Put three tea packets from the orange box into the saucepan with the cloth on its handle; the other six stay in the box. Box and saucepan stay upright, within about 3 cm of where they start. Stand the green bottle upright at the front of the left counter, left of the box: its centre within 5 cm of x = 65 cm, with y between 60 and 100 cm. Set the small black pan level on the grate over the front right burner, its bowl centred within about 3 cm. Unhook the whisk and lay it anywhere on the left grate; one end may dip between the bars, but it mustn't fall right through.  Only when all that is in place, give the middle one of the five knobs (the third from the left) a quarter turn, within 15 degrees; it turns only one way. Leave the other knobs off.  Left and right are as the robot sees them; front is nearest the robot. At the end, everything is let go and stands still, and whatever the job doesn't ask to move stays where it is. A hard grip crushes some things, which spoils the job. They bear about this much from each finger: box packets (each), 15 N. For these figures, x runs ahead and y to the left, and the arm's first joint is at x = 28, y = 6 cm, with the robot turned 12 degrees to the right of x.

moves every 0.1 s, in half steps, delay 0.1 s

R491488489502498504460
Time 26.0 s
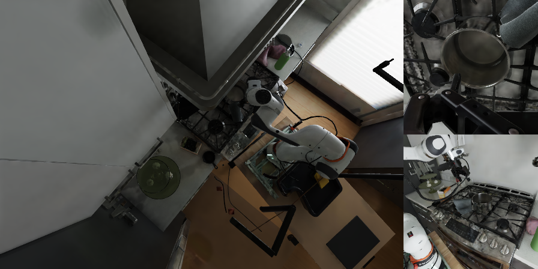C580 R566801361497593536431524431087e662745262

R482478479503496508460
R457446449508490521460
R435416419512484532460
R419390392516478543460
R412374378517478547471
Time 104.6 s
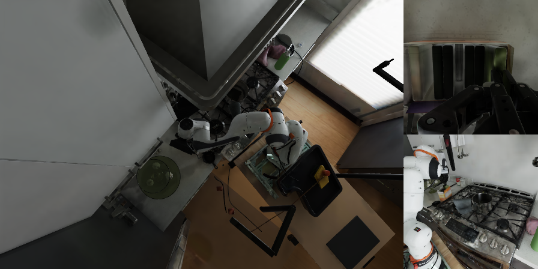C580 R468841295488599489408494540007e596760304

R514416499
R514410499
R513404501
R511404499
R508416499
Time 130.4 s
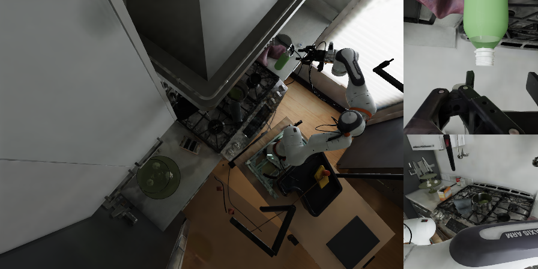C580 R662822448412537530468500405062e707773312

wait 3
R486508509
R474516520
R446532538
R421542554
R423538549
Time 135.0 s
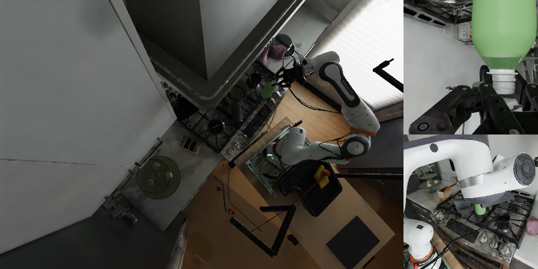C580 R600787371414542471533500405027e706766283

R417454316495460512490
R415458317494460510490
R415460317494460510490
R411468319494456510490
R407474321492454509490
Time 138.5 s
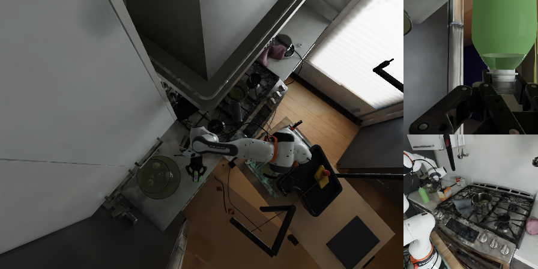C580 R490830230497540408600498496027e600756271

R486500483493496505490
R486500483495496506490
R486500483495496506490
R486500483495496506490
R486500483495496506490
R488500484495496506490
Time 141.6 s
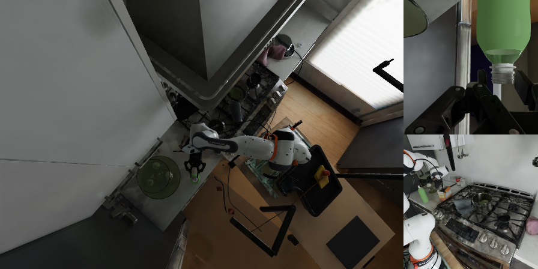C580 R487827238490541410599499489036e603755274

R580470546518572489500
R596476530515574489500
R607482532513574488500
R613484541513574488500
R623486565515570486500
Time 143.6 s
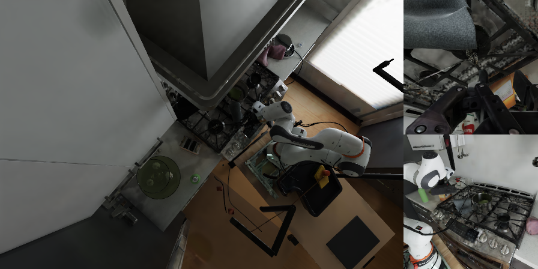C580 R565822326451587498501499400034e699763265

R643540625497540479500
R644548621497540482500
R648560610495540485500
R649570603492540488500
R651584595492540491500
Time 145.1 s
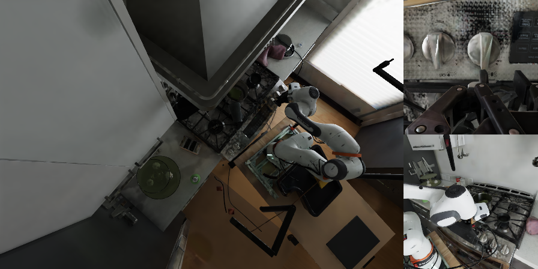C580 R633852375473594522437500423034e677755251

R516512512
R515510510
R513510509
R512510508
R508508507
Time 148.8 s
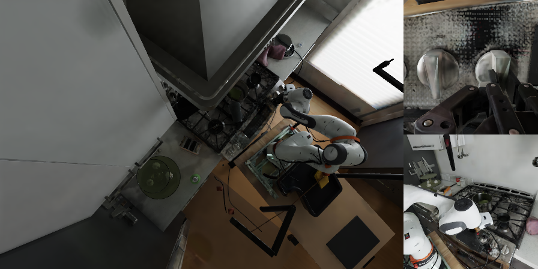C580 R633867379474594522437500423015e675747268

R500508503498496499485
R500508503498496499485
R500508503
R500508503
R500508503
R500508503
R500508503
R500508503
R500508503
R500508503
R500508503
R500508503
R500508503
R500508503
R502504501504482495490
R502500501508466491490
R502500501516438485490
R502500501523416480490
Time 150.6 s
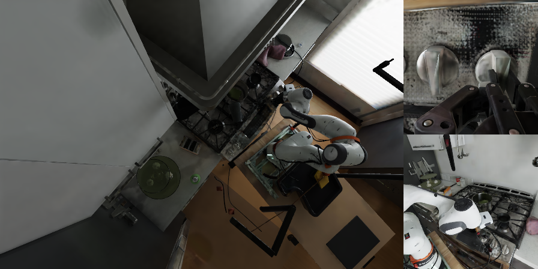C580 R633867379474594521448505415015e676748267

R502500501528394477490
R502500501532382475490
R500500503534376474490
R500498503534374474490
R499498504532378472490
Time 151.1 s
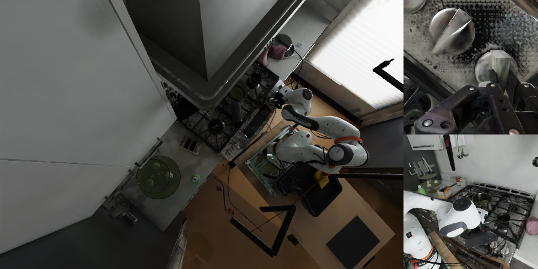C580 R634868378474594522518527405015e683751267

R498498506531384474490
R498498506524404479490e554532508
R498498506520420483490e550530509
R495496506512448489490
R495496506507470495490
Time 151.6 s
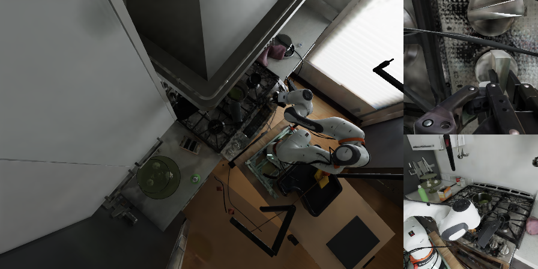C580 R634868378474594521570534437015e690756267

R495496506503484497490
R495496506501490498490
R495496506501492498490
R495496506501494498490
R495496506
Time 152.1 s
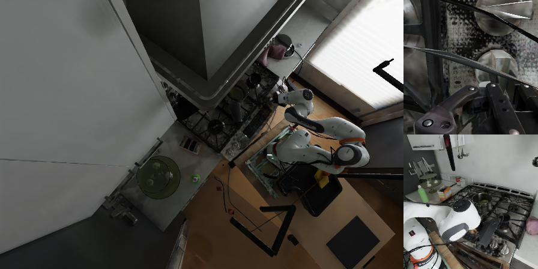C580 R634868378474594521573534440015e692757267

R495496506
R495496506500496500525
R495496506500496500525
R495496506500496500524
R499496507501496498515
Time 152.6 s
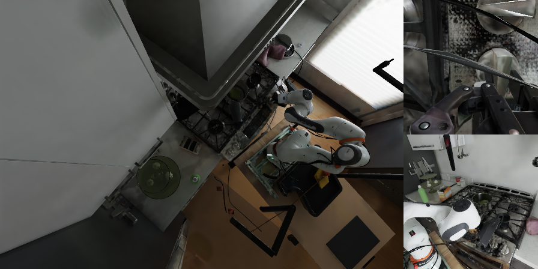C580 R633868378473594521574534441033e692757267

R506496508501498498506
R508496507
R509498505
R507500501
R504502498
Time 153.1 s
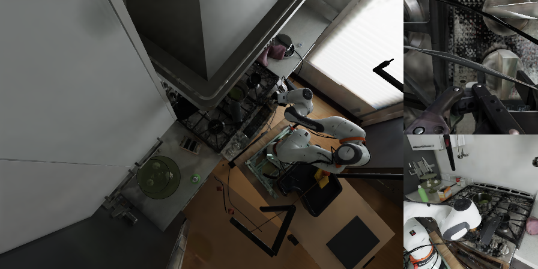C580 R633867379473594521574534442039e693757268

R503502497
hold
hold
R505484497
R509466492
R508430494500500500540
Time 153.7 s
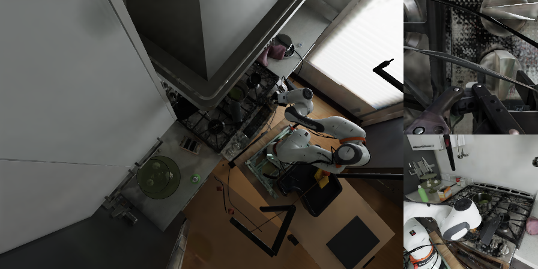C580 R634867379474595520575532442039e694758266

R504398495502502501540
R497400497502504504540
R494414498502504507536
R492448493500504506526e519532469
R494472492499504504517e511520481
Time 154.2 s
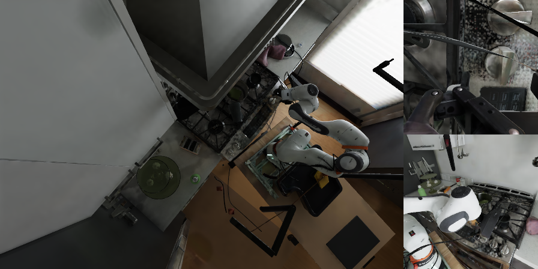C580 R635852380475594521576533443080e697764259

R492488491499504504507
R492492493
R491494495
R491496495
R491496495
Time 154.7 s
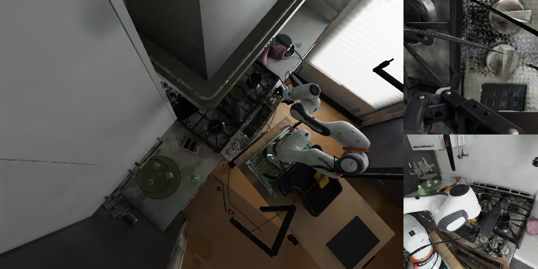C580 R635851379474594521575533443087e699766258

R492498493
R494498495
R495500496
hold
hold
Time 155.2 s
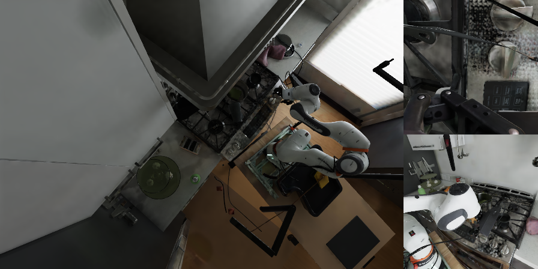C580 R634851379473594521574534442087e698766258

hold
hold
hold
hold
hold
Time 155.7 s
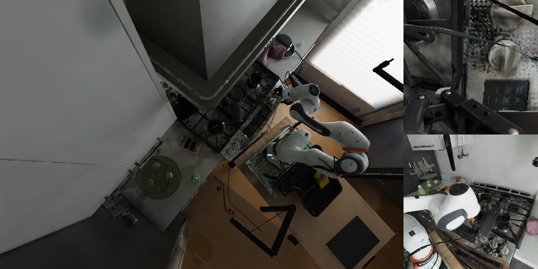C580 R634851379473594521574534442087e698766258

hold
hold
hold
hold
hold
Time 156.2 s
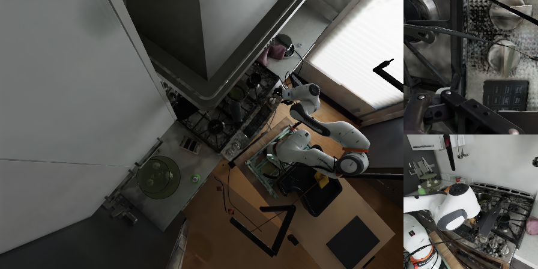C580 R634851379473594521574534442087e698766257

hold
hold
hold
hold
hold
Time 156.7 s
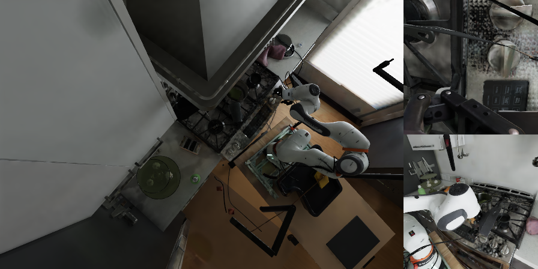C580 R634851379473594521574534442087e698766257

done
